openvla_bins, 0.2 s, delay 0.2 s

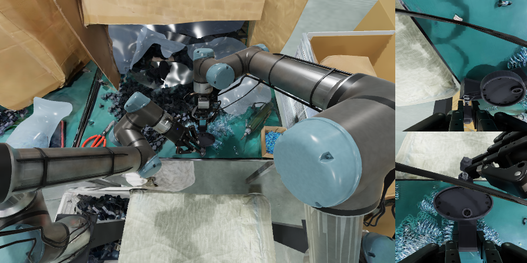R 23 -21 787, 0 82 58, -100 -1 2, 30. L 4 72 713, 68 54 50, 39 -84 38, 15. Camera 742, -4 -42 -91

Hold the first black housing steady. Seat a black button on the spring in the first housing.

128 128 128 128 128 128 0 128 128 128 128 128 128 0
